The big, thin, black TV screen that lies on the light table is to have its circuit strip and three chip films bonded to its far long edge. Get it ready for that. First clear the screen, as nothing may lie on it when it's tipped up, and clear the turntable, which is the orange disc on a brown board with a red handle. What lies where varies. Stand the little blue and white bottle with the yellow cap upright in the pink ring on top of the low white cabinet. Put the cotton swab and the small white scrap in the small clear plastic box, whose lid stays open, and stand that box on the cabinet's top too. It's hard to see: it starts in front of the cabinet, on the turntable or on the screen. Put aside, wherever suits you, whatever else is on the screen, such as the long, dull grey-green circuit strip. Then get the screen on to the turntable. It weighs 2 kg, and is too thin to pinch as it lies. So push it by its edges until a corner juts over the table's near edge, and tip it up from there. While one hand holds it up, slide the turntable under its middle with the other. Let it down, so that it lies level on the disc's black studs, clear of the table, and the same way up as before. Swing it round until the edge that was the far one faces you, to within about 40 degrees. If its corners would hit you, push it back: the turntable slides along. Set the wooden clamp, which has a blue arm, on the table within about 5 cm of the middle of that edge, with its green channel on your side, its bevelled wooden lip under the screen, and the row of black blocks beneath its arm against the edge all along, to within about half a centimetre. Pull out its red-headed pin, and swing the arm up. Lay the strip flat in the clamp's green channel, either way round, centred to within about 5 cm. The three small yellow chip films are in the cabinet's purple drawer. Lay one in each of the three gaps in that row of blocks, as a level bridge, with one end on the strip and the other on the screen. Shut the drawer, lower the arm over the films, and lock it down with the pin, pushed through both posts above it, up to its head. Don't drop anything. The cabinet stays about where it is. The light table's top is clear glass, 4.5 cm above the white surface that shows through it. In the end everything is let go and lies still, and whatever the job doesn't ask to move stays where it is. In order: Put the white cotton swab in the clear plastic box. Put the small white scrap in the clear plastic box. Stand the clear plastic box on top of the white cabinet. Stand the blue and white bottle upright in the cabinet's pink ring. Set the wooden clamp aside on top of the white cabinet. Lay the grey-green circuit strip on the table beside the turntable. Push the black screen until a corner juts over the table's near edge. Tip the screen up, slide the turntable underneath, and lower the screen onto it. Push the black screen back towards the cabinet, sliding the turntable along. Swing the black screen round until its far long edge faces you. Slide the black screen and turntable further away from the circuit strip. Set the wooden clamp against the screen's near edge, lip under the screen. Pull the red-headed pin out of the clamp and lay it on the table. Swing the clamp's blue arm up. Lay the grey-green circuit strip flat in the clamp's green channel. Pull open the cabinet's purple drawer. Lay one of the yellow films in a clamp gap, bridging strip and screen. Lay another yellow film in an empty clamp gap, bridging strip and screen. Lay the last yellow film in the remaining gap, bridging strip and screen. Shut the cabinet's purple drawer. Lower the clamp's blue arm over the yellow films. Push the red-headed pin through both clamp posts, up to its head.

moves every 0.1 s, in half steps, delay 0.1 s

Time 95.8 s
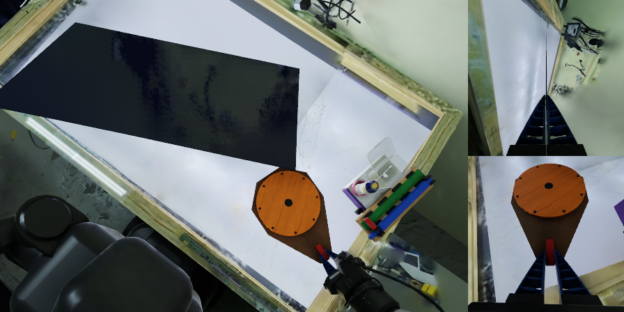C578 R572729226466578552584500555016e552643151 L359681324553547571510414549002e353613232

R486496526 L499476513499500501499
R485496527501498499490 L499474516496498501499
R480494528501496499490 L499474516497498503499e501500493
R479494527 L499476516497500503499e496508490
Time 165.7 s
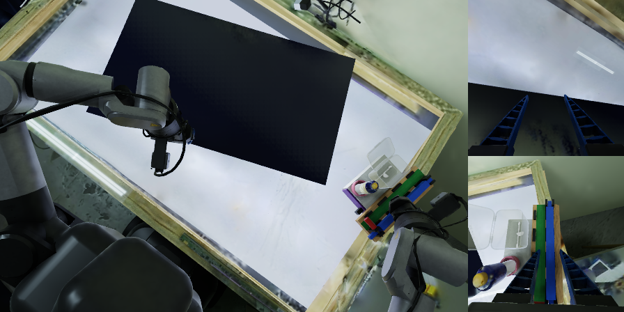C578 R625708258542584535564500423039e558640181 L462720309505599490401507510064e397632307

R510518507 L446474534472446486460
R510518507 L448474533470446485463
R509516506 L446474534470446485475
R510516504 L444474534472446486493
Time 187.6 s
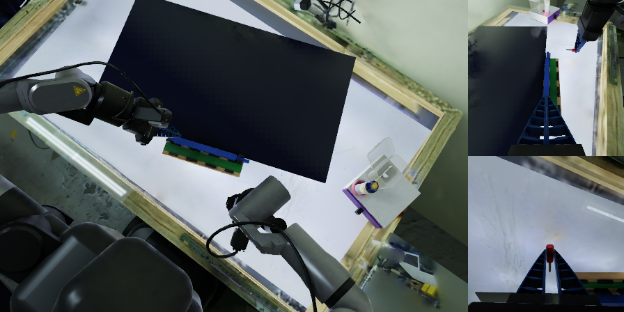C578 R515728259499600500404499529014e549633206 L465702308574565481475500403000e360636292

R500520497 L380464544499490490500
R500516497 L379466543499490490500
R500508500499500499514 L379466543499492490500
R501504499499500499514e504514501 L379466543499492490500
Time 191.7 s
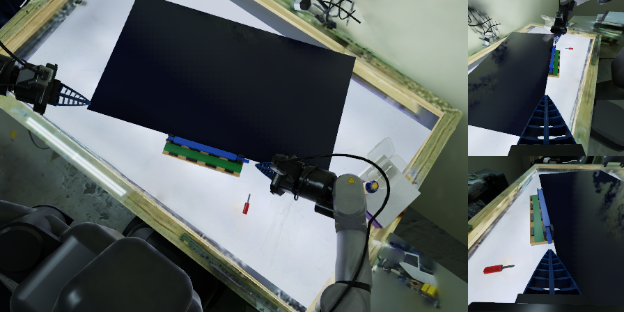C578 R523722290427557536544500590000e554658206 L412688325584553487485499401000e343639272

hold
R497498503
R499498501
R499496501
R499496501
hold
R499496501
R500496503
R500498503
R500498503
R497498503
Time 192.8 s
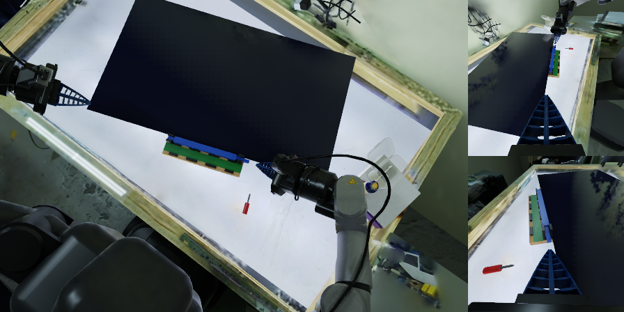C578 R524722290427557537545500589000e554658206 L412688325584553487485499401000e343639272

R497496503
R496496501
R490508504
R483518506
R473526507500502500500
R466528509
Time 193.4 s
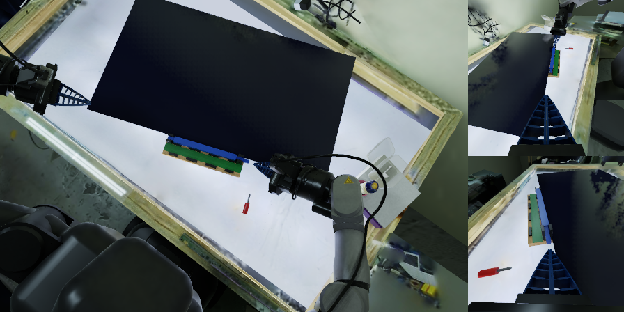C578 R522724291427557538546500589000e554659206 L412688325584553487485499401000e343639272

R468520507
R470510507
R479480507
R486454509500496500500
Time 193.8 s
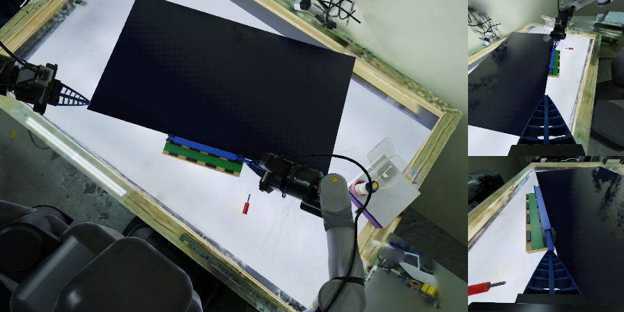C578 R516727293427557538547500588000e554660207 L412688325584553487485499401000e343639272

R493438510
R492434509501498501500
R482416510503496503500
R475402511503494503500
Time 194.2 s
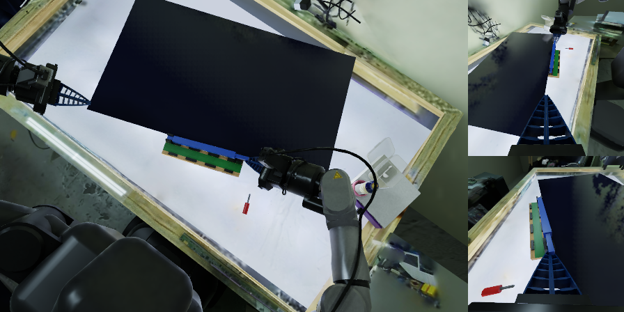C578 R514717293426557536545501589000e554654207 L412688325584553487485499401000e343639272

R462394516506494503500
R453394519506496503500
R441400520504494501500
R435404523504494501500
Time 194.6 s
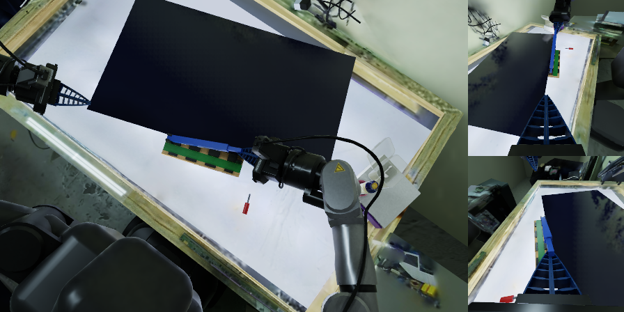C578 R507697296424555535543501590000e552646208 L412688325584553487485499401000e343639272

R425410524503494503500
R422416524503494503500
R414424524504494501500
R410430526504494501500
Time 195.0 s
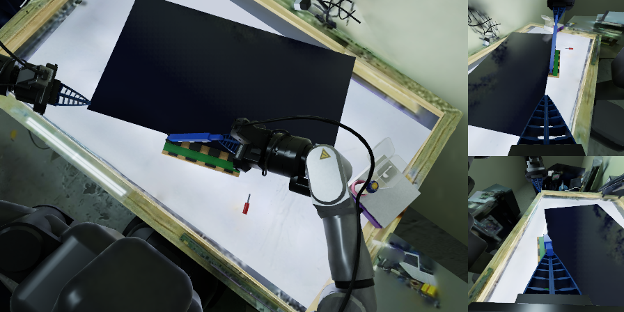C578 R493681301422553534540501592000e548638212 L412688325584553487485499401000e343639272

R403440527503494503500
R403446530
R398460532503498503500
R393468532e462492541
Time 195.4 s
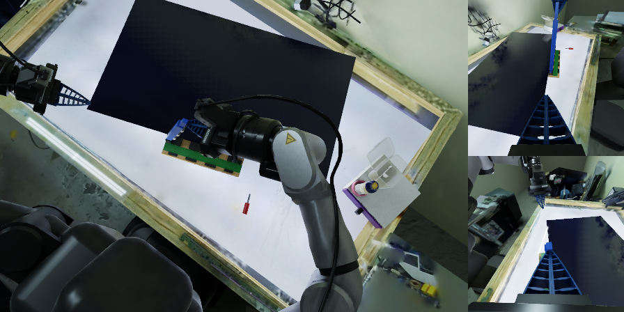C578 R474670307420551533539501592000e541633219 L412688325584553487485499401000e343639272

R391484527503498503500
R390490529
R398504526501498501500
R405508525501498501500
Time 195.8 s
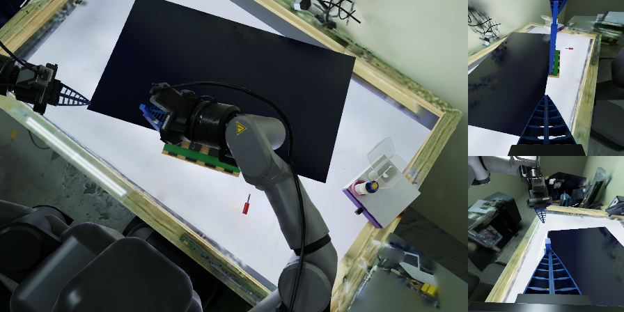C578 R453667313419549534539500592000e532632228 L412688325584553487485499401000e343639272

R428512519
R446514514501500501500
R463510511e485520518
R473508507e487520516
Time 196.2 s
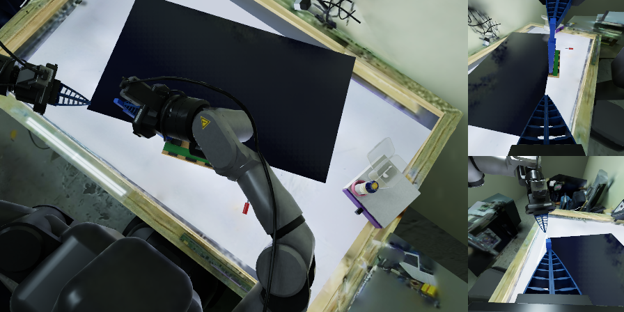C578 R440670317419548534539500592000e525633234 L412688325584553487485499401000e343639272

R483500503
R493500501
hold
hold
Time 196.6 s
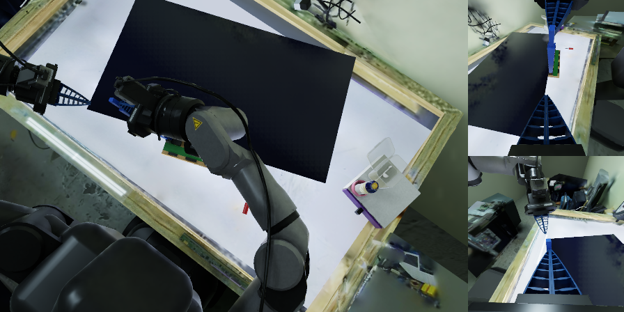C578 R437670318419547534538500592000e525636235 L412688325584553487485499401000e343639272

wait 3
R520508486
R539516474
R568528460
R585538449
R593542443
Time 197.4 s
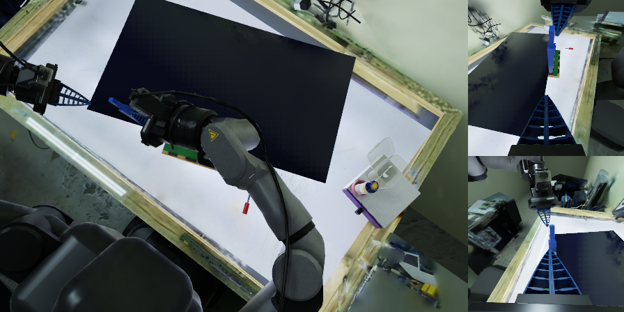C578 R446674312418547534538500593000e533637229 L412688325584553487485499401000e343639272

R590542440499502499500
R587540435496504496500
R585538432494504492500
R583536430494506489500
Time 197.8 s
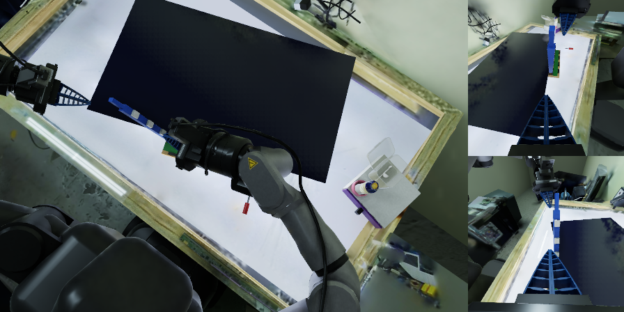C578 R464682299420549535540500592000e546639215 L412688325584553487485499401000e343639272

R582536429494508489500
R582536426493508490500
R582536426491508489500
R582536426493508487500
